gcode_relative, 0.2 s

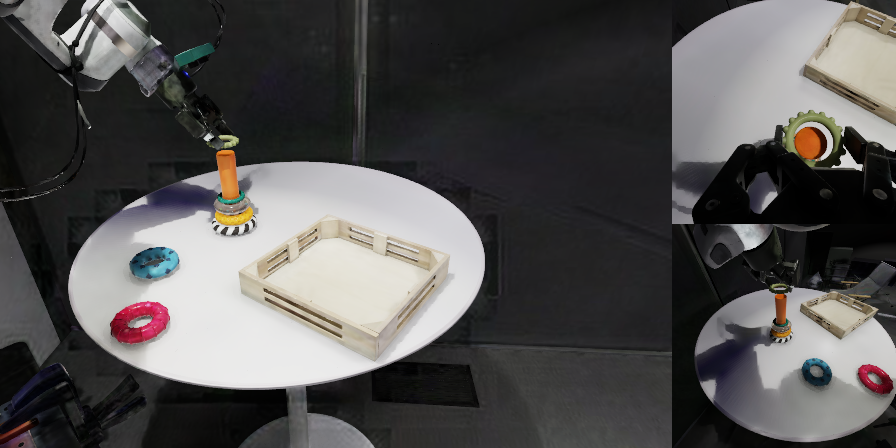R 662 355 217, 42 -48 -77, -75 -66 0, 68. Camera 179 -485 531, 61 62 -49, 71 -70 0

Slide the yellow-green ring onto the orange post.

G91 G1 X0.5 Y-1.3 Z-8.3 A0.0 B0.0 C0.0 S27.7
